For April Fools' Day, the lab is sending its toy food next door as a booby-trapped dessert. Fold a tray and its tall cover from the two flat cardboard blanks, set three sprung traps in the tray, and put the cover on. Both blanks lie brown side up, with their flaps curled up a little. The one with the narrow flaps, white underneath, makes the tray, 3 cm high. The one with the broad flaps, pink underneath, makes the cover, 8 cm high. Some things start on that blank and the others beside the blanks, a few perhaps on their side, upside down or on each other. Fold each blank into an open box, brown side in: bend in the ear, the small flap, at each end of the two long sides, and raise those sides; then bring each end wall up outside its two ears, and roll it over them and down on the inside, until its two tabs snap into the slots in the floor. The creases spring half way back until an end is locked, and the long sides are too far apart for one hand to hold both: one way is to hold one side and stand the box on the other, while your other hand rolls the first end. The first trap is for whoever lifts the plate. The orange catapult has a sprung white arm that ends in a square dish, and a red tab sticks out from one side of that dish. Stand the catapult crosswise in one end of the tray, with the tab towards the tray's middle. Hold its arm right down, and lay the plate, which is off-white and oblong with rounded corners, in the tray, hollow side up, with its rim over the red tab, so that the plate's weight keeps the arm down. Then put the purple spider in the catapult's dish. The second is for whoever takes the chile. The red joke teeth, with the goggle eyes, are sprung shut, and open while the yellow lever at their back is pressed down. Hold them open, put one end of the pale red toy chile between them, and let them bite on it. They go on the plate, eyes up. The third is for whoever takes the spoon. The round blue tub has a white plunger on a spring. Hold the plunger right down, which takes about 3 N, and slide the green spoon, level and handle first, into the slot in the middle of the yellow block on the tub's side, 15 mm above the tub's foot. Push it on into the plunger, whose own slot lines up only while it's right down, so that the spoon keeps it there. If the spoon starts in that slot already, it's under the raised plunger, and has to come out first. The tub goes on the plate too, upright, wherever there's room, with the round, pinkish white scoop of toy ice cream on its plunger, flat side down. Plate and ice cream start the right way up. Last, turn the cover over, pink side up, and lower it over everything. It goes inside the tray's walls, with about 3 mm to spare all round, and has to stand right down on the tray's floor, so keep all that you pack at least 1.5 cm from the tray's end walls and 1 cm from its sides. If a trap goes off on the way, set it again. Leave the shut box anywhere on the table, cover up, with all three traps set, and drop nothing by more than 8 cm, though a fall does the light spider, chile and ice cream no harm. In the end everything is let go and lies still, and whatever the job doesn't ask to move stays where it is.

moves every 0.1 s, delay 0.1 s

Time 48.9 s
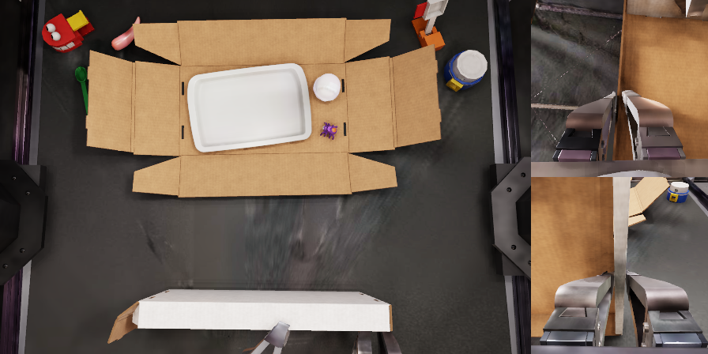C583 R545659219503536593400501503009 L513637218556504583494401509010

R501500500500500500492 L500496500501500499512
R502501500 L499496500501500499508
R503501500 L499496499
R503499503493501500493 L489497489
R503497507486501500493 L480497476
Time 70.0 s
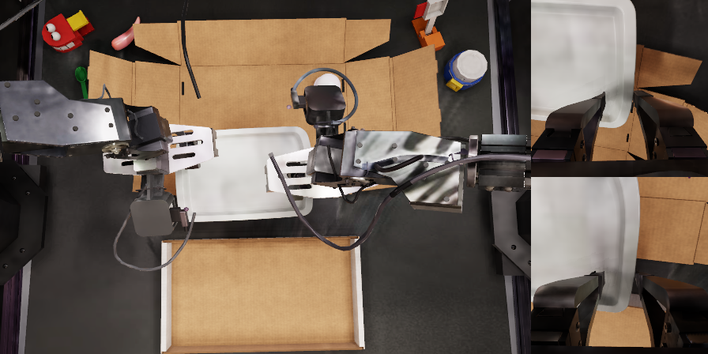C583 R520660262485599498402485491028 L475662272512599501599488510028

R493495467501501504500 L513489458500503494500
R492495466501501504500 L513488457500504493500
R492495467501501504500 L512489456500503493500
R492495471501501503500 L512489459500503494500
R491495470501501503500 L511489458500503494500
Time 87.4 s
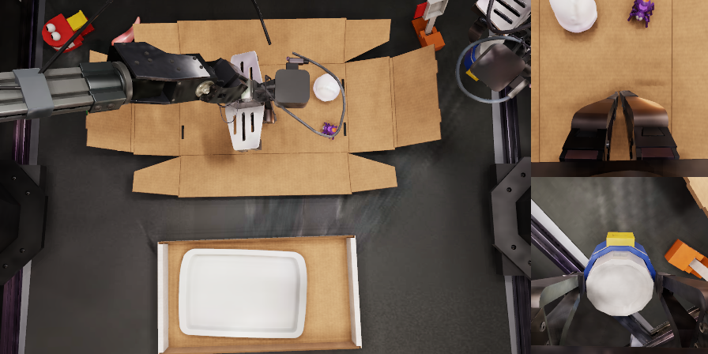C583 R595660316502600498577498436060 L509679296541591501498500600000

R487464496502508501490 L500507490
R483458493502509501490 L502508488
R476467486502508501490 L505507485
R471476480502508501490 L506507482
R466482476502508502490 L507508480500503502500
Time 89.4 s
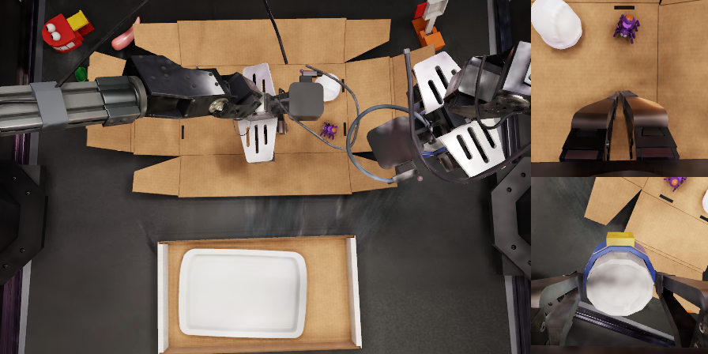C583 R562644280503600500542499409060 L514680291542591502497499600000

R464497471500506502490 L499507488
R472498478500503502490 L499507488
R472497478500504503490 L499507488
R469497475500506503490 L499508488
R464497469500507503490 L499507489
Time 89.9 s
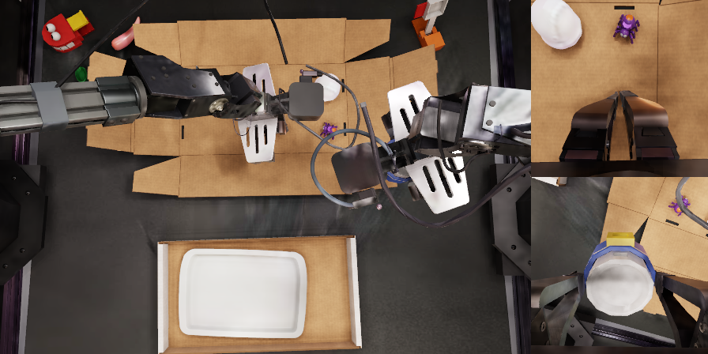C583 R552644270503600500533499405060 L514680291542591502497499600000

R471497477500503503490 L499507488
R472496477500503502490 L499506488
R468496474500506502490 L499507488
R464496469501507503490 L499508488
R473496476500504503490 L499507489
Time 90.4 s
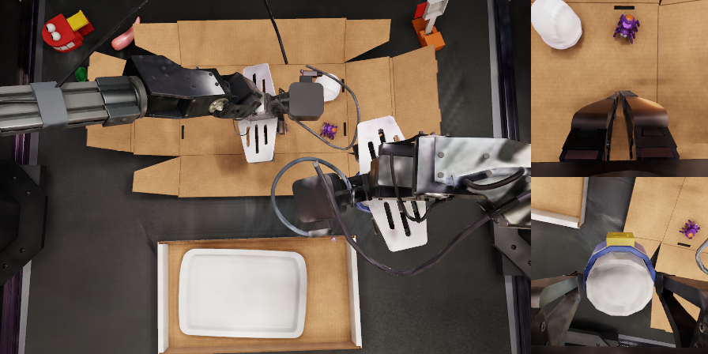C583 R542645259503600500523499403060 L514680291542591502497499600000

R473496476500504503490 L499507488
R469495474500506503490 L499508488
R464495468500506503490 L499508488
R473495475500503503490 L499507488
R473495475500504503490 L499507488
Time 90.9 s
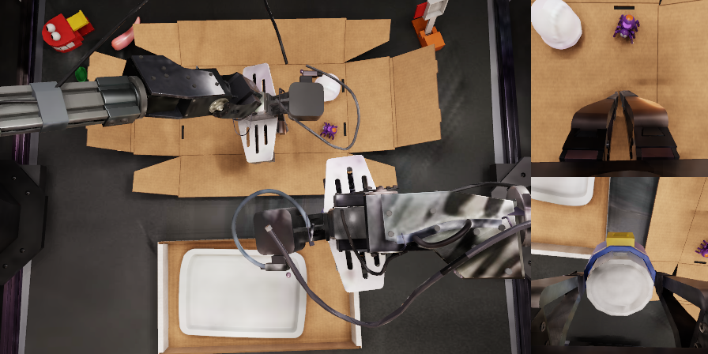C583 R532645249503600501514500401060 L514680291542591502497499600000

R469496473500506503490 L499507489
R465495467500507503490 L499508488
R474494474500504503490 L499507488
R474497474499504503490 L499507488
R470501473500506503490 L499507488
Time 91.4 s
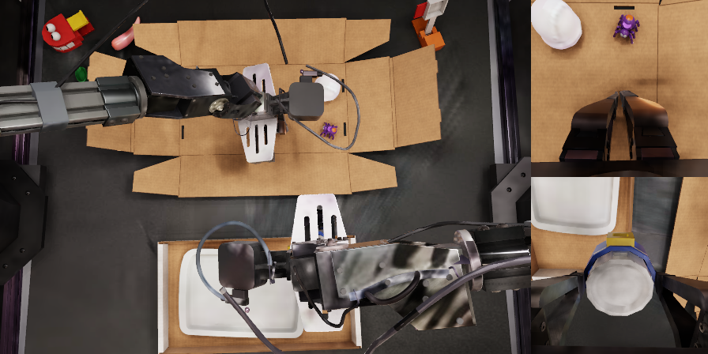C583 R522646238503600501505501400060 L514680291542591502497499600000

R466503468500508504490 L499508488
R475499474499505504490 L499507488
R481510481499505504490 L499507488
R484520486500507503490 L499507488
R484525487500508504490 L499508488
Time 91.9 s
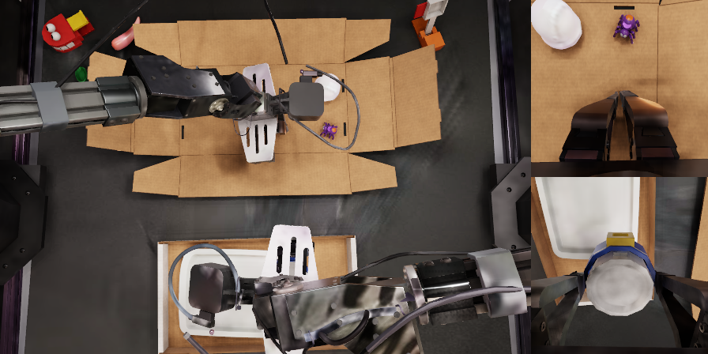C583 R514651230504600501493501400060 L514680291542591502497499600000

R487517487500505504490 L498507488
R491515490499504503490 L499507488
R495515493499503502490 L499508488
R496514496500503503490 L499507488
R496510496500502503490 L498507488
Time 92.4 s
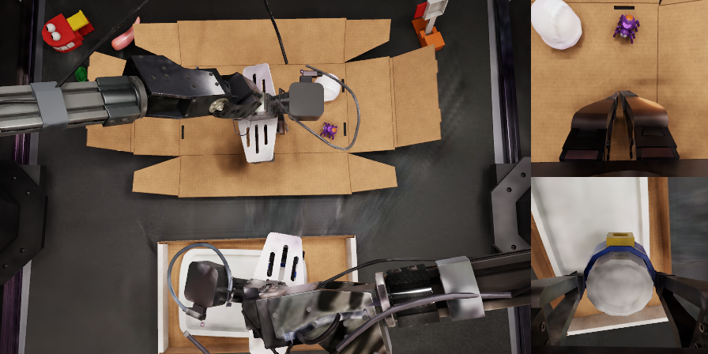C583 R511661227503600500485501401060 L514680291542591502497499600000

R497508496500502503490 L499507488
R497506496 L499507488
R496505496 L499507489
R496504496500501502490 L499507488
R496504496 L499507488
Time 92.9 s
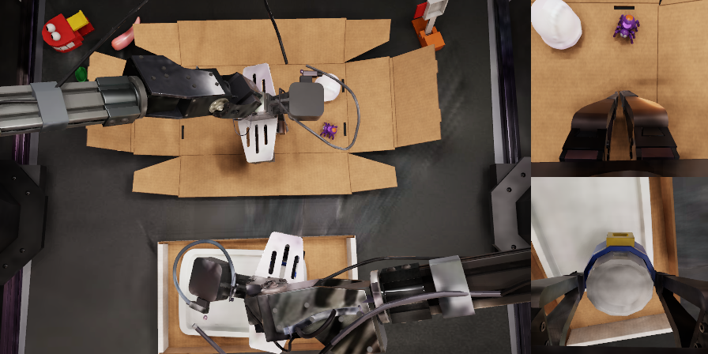C583 R511666227502600500481501402060 L514680291542591502497499600000

R497502496 L498508489
R497500496 L499508488
R496498496 L499507488
R496496496 L499508488
R496496496 L499507488
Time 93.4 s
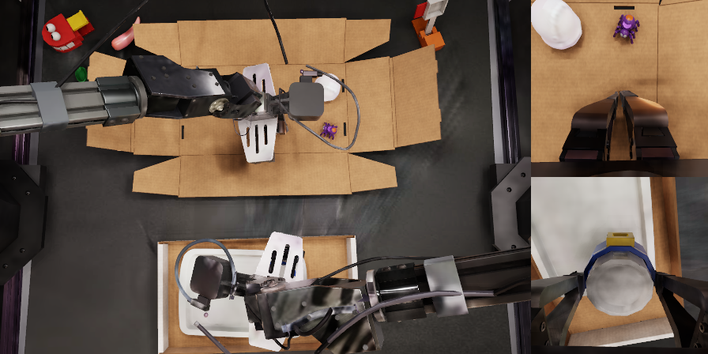C583 R511668227503600500480501402060 L514680291542591502497499600000

R496496496 L499508488
R496495496 L499507488
R497496497 L498507488
R498496497 L499507488
R498496498 L499507488
R499497499 L499507488
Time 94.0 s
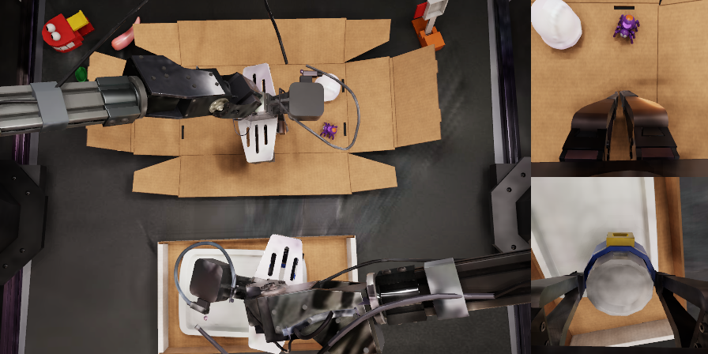C583 R511668226502600500481501402060 L514680291542591502497499600000

R498496500 L499507488
R498496500 L498507489
R499497500 L499507488
R499497500 L499507489
R499497500 L499508488
R499498500 L499508488
L499508488
L498507489
L499507488
L499507489
L499507488
L499508488
L499507488
L499507488
L499507489
R499501492500494500490 L499493493
R500503485500487500490 L500479497
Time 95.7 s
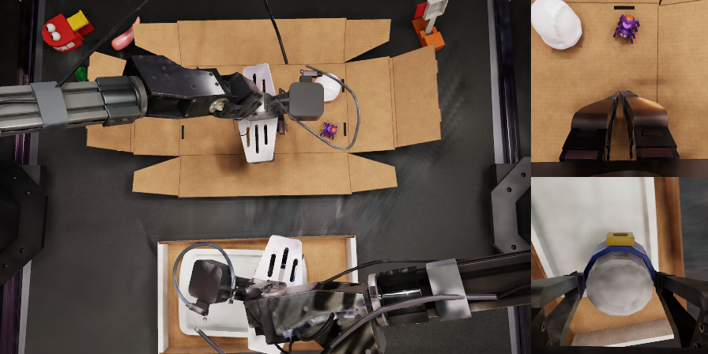C583 R510667226501600500481500402060 L514680291541591502497500600000

R500504479500483500490 L498466499499500501500
R501506477500482499490 L499454502
R500507483500487499490 L500459503
R500512486500489498490 L499459502499494499514
R501517486501488497490 L497456502496488501506
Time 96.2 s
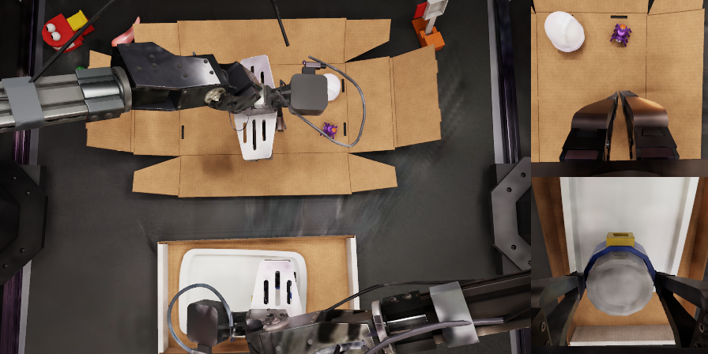C583 R510666218498600500503500400060 L513669290538592500496502600002

R501517487501488498490 L497456503496488501500
R502523491501492498490 L488461504496486502500
R502530496500496498490 L478464506495483503500
R502530500 L469471510495481503505
R505529502501499497490 L462480512495482503505
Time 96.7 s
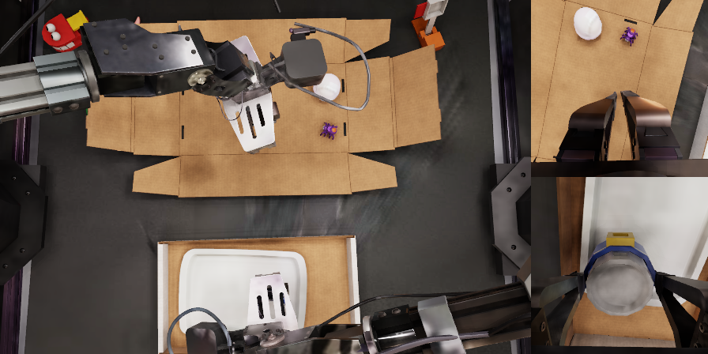C583 R509670214498600499515500401060 L508655291534594500473509596003

R506523502501500497490 L466491510496487503500
R506518503501500497490 L465495509497487503500
R505514503501500497490 L461498509496486504500
R506513503501500497490 L463498508497487504500
R507514503501500496490 L460499510496486504505
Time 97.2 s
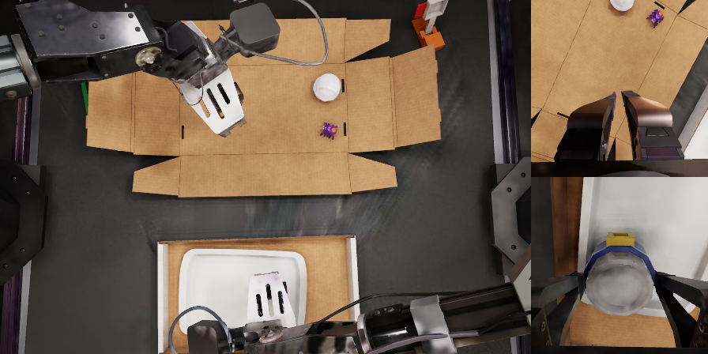C583 R509674213497600499515500401060 L493651295530596501452514587005

R506512503501500497490 L458500509496486504505
R505510502 L461501509496486504500
R503506502 L460501509496486504500
R502504501 L458501509496485504500
L460502508497486504500
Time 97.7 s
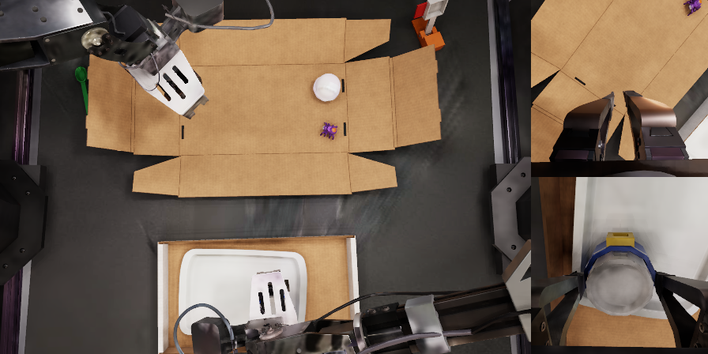C583 R510677214500600500515500401060 L477651298525597501434516573009

L460502509497486504500
L458503509497485505500
L460504507497486505500
L459503508497486504505
L458503508497485504505
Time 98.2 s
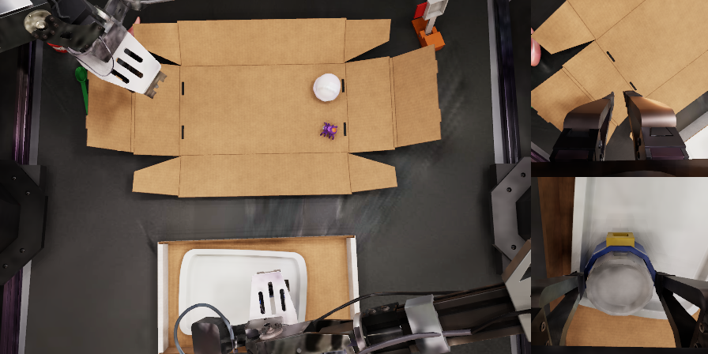C583 R510677214500600500515500401060 L461650302520598502419516556010

L460504508497486505500
L459504508497485505500
L457504508497485505500
L460504507497486505500
L459507507497485505500
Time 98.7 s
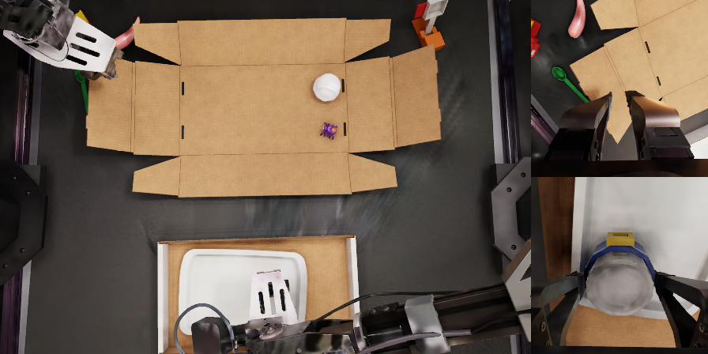C583 R510677214500600500515500401060 L445650305515599502408513536013

L458509506497483505500
L465509505497486505500
L468516504497484505506
L469523504497482506506
L474532503497481506506
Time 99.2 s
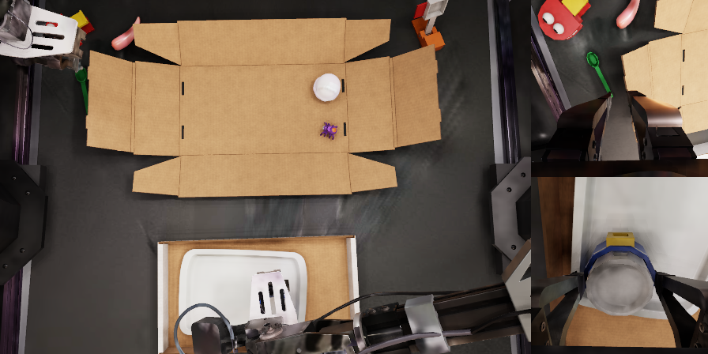C583 R510677214500600500515500401060 L431653308510600502401509513017

L482537501497483506500
L489537498497486505500
L492532497498489504500
L493528496498492504500
L495523496498494504500
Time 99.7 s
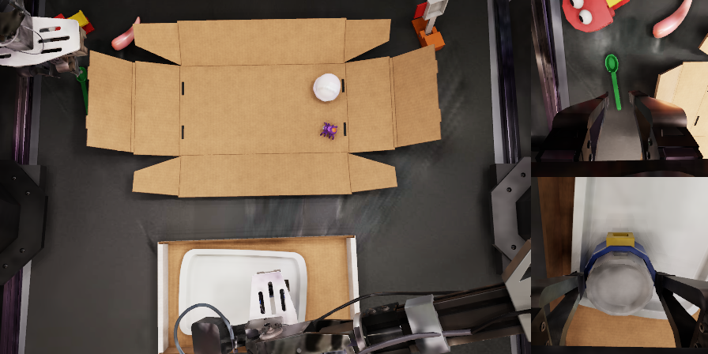C583 R510677214500600500515500401060 L426664310505600502401505489021

L495520495498496504500
L496518495497496503500
L496517494497497503500
L496516494498498503500
L496515493498498503500
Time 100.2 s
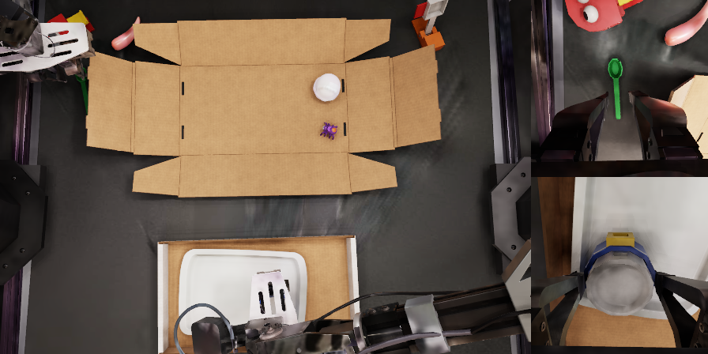C583 R510677214500600500515500401060 L425670311503600502402503481021

L496515493498498503500
L497512494498499502500
L497509494
L496507493498500502500
L496507493498500502500
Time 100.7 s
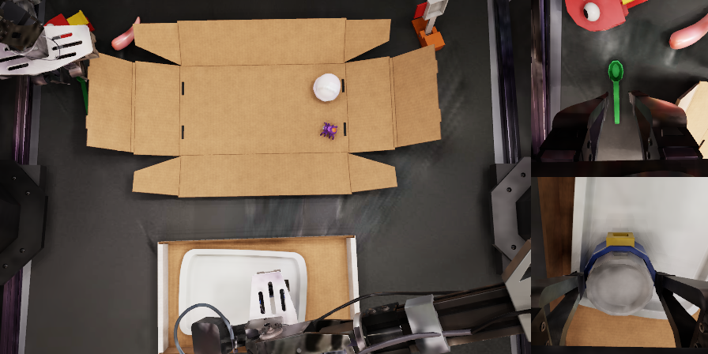C583 R510677214500600500515500401060 L425672311502600502402502478021

L496507493498500502500
L497505495
L499502497
L499501499
hold
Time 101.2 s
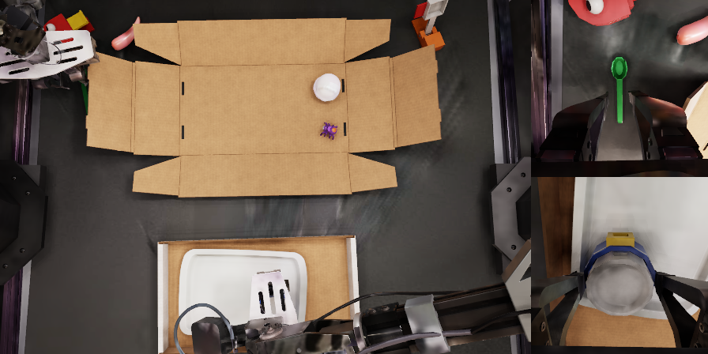C583 R510677214500600500515500401060 L425674309501600501402501478021

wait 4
L500507499
L500511500
L501512501
L501511501
L500507501
L500506500
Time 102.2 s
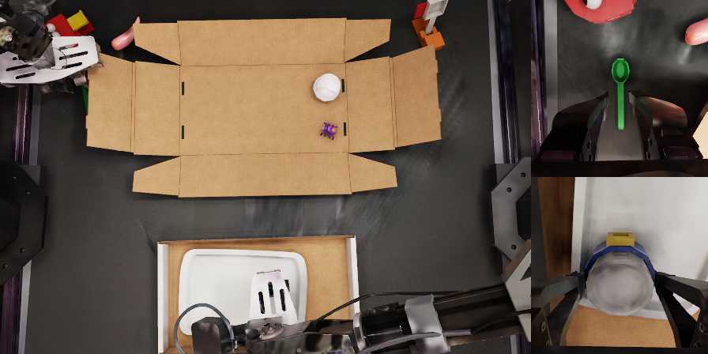C583 R510677214500600500515500401060 L425678309500600500402500478021

L500508500
L500508501
L500508501
L500505501
L501502501
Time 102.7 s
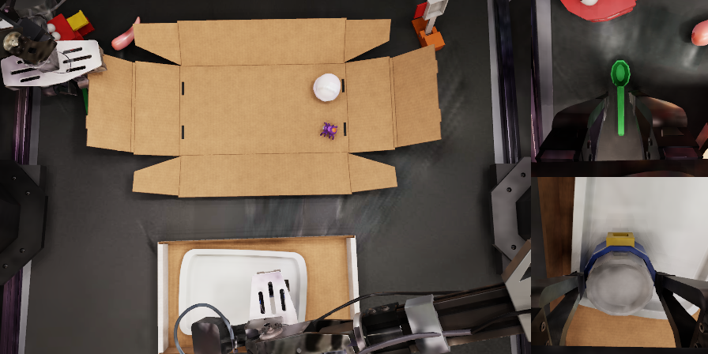C583 R510677214500600500515500401060 L425681309500600500402500478021

L501502502
L500502501
L500502501
L501501502
L500502502
L500502502
L500502501
L500502501
L500502502
L500502502
L501502502500500500479
L500502501500500500479
L500501501500500500490
L500500501500500500494
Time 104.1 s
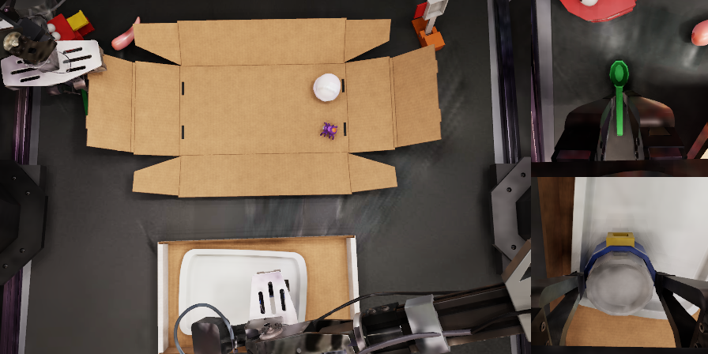C583 R510677214500600500515500401060 L425681309500600500402500478007

L500500501500500500494
L500500500500500500494
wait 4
R500500500500500500514 L499486500500502500494
R501501500500500500509 L500470501500505500494
R500500500500500500508 L502468503501505499494
L504462507502509498494
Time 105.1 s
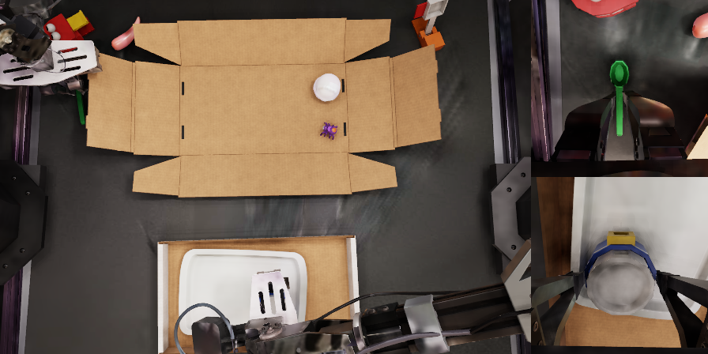C583 R510677214500600500515500401068 L423676307499600498402498481007

L504458506502514498494
L504459506502513498494
L505458505502514498494
L506455505502515498494
L506460504502514498494
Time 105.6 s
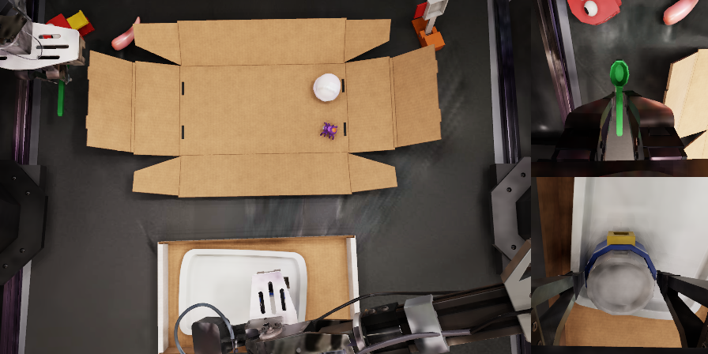C583 R510677214500600500515500401068 L423662307498600498400498500007

L508460499503515498494
L511460493502518498494
L515463484502521498494
L518469478502522498494
L521478472502521497494
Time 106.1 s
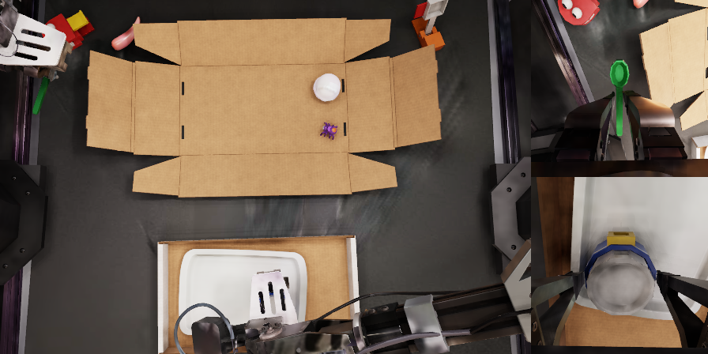C583 R510677214500600500515500401068 L426648303498600498404499527007

L522484469502520497494
L519489475502515498494
L517495471501514499494
L518497468500515499494
L516498470500514499494
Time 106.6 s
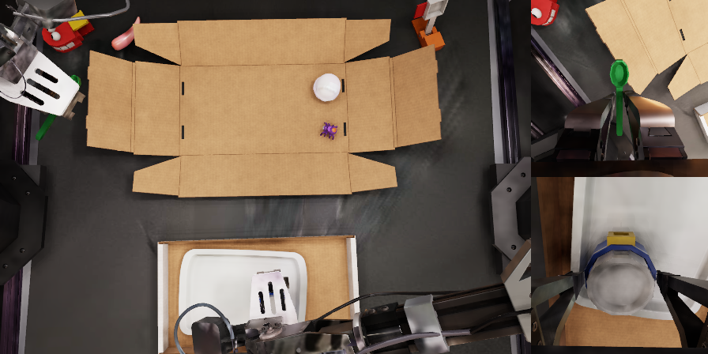C583 R510677214500600500515500401068 L435643290499600500414499551007

L517498469500514499494
L518498467500514499494
L518498469500513499494
L518498467500514499494
L518498466500515499494
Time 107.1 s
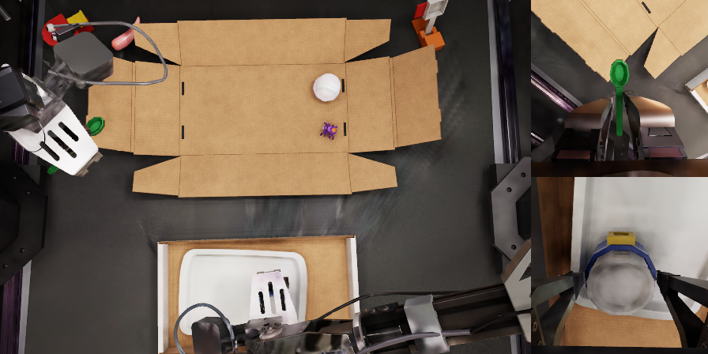C583 R510677214500600500515500401068 L442643276499600500427499569007

L518499469500514499494
L518498470500513499494
L518497473500512499494
L519495476500511498494
L517495480500509498494
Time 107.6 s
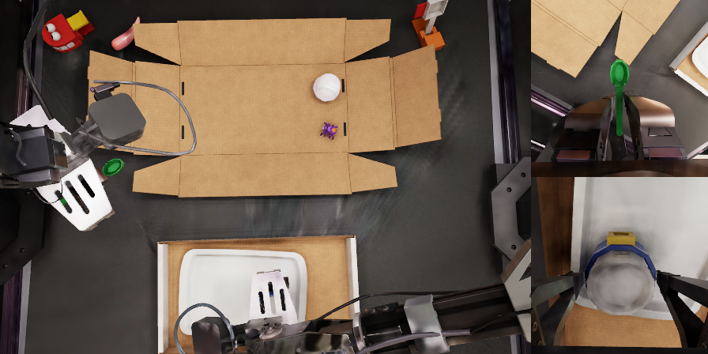C583 R510677214500600500515500401068 L448644263498600500443498582007

L514495487499505497494
L510495494499523497494
L508495498499541497494
R500495500 L507494500500539498494
R500491500 L507494500500527498494
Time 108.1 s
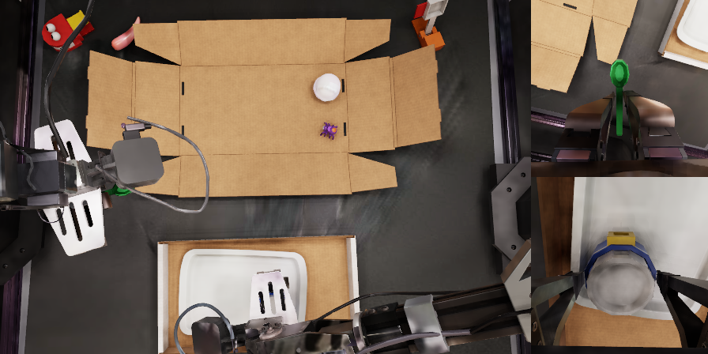C583 R510677214500600500515500401068 L450644259498600500476500597007

R499488500 L507495501500519498494
R498485500 L507495500500516498494
R496484499 L507495500500514498494
R496481499 L507495500500513497494
R495482499 L506495500500513497494
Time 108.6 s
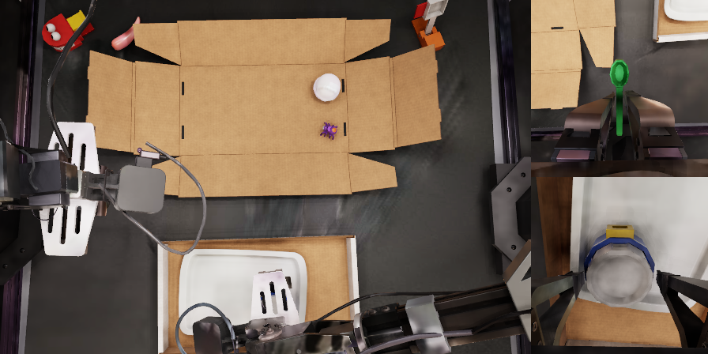C583 R511676214503600501515501401068 L450644259498600500505500600007

R495483499 L507494500500510497494
R496487499 L506495500500506498494
R496489498 L506495500499502498494
R496490499 L506495500
R496490499 L506495500
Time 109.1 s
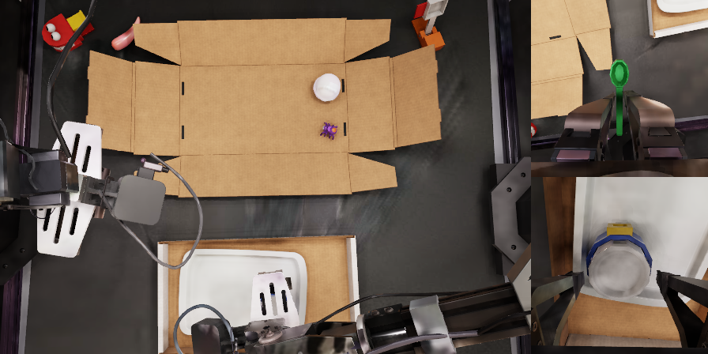C583 R511673214502600501515501401068 L450644259498600500516500599007

R496491500 L506495500
R496492499 L505496500
R498496499 L503497500
L502498501
hold
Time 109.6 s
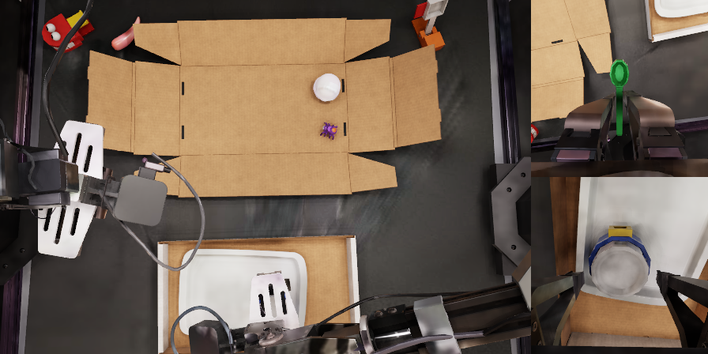C583 R510671214501600501515500401068 L452643259500600500517500599007

hold
hold
R500493500500502505494 L500500500500521500494
R499487500500504509494 L499501500501541500494
R501489500501506514485 L499500500501552500494
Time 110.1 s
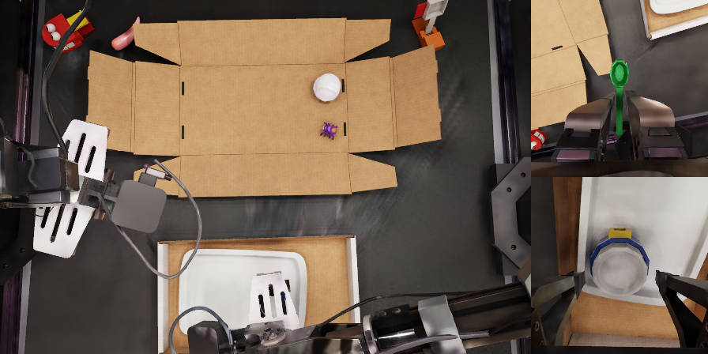C583 R509669214497600500513500401065 L452643259500600500532500595007

R503496499502506516489 L500500500501553500494
R504501496502506518484 L500501500500553500494
R504502495502506519489 L500500500500554500494
R504504496502506518483 L500500500500554500494
R504504496502505518489 L500500500501553500494
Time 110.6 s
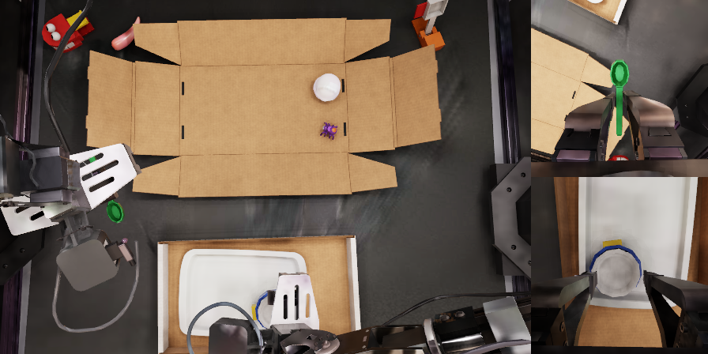C583 R508665215470595503500503400040 L452643259500600500593500536007

R505504497503505518484 L500500500501553500494
R505504497503504518489 L500500499500554500494
R505505496503503516483 L507501486500540500494
R505506497503502515488 L514501472500526500494
R505507497503501511494 L515500466500517500494
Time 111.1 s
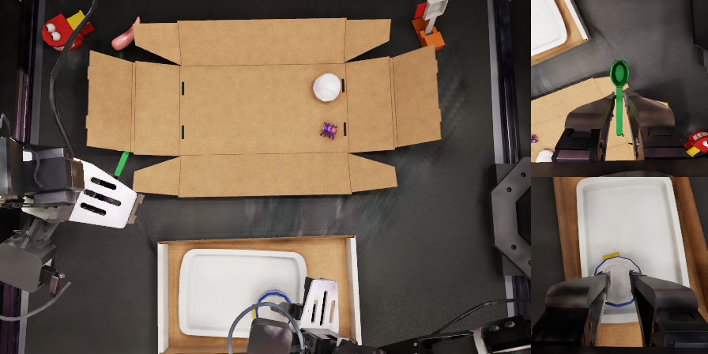C583 R508663215444582509486501401014 L453643258500600500593500463007

R505507498504501511489 L516500463500516500494
R506507498504502511490 L517500463500516500494
R506507498504501510500 L515500466500515500494
R506508497505499505500 L515500464499515500494
R506509499504498501500 L516500463499516500494
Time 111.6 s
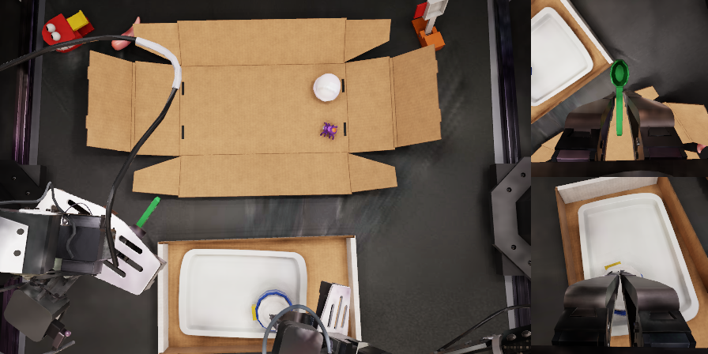C583 R508662214430570513479497402000 L462643244500600501581500442007

R506511501503499499500 L514500465500514500494
R507520500503499498500 L515500463500515500494
R507528500503499497500 L516499462500516500494
R508533499503498496500 L514499465500515500494
R508533500503498496500 L513500465500515501494
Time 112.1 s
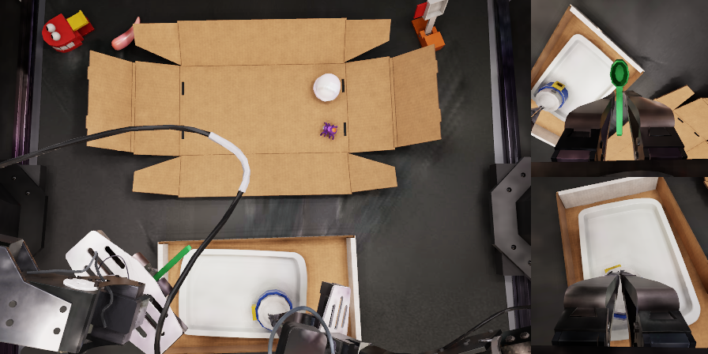C583 R507663214428568514479497402000 L470643229501600500566500425007

R509532501503498496500 L515501463500516501494
R509529501503498496500 L512501468500514500494
R510530502503499496500 L511506469500516500494
R511532502503499496500 L512511468500519500494
R510529502503499496500 L509521473500521500494
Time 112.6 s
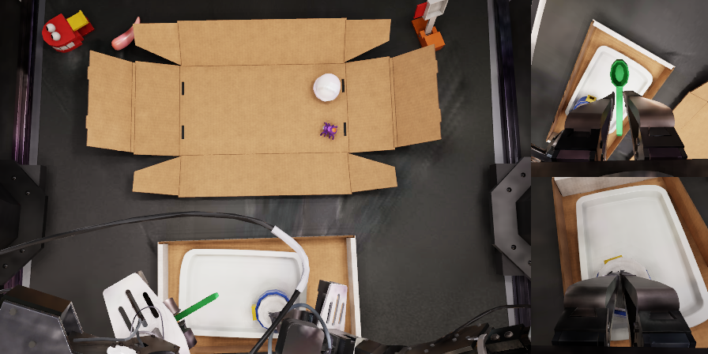C583 R507669214428568513480497402000 L477645216500600501547501412007

R510523502503499496500 L505526480499519500494
R510520502503499496500 L502524487499515500494
R510519502503499496500 L499522493500510500494
R510520503503499496500 L495520496500508501494
R510519502503499496500 L493518498501507501494
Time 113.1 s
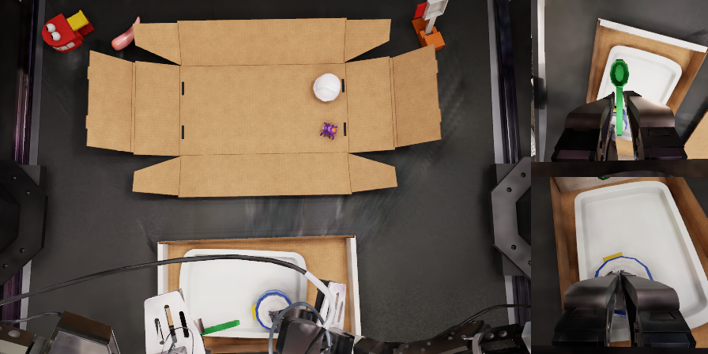C583 R508671214428568513480497402000 L482655210501600500525499403007

R508515502502499497500 L492514499500506501494
R506510500502500497500 L492512500501505501494
R505509500 L493511500501504502494
R505510501 L493511499501504501494
R505509501 L492511500501504501494
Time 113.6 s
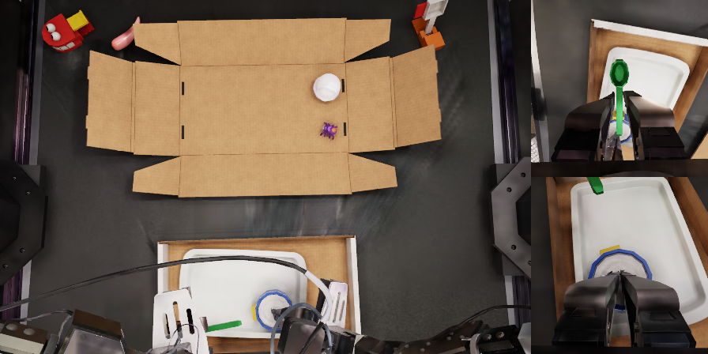C583 R508672214428568514480500402000 L482660210501600500518499402007

R505510500 L492509499500504501494
R505509500 L492506500500503501494
R505510501 L493504500
R504510501 L493502500
R504509501 L493502500
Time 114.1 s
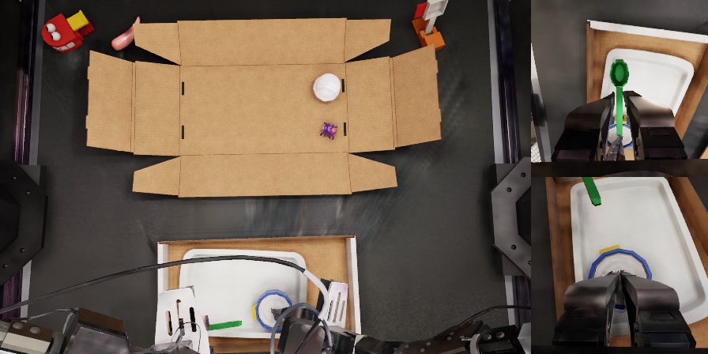C583 R509672214428568514480500402000 L482663210502600499515499401007

R504509500 L493502500
R505510501 L492502501
R505510501 L494500499
R505510501 L496499499
R504509501 L499498499
